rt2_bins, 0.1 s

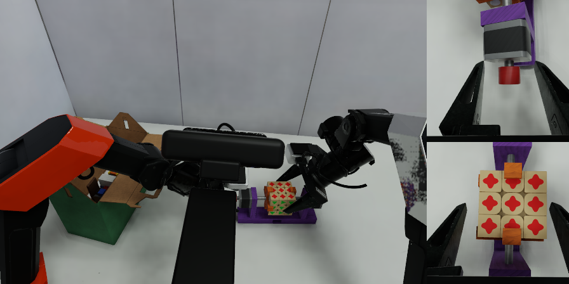R 296 -149 90, -11 70 -71, 99 14 -2, 80. L 282 -21 72, 33 -63 -71, -93 -10 -34, 48. Camera -154 -37 593, 77 10 -63, 13 -99 0

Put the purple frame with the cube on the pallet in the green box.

0 129 119 139 133 127 125 38 128 126 136 126 130 129 66
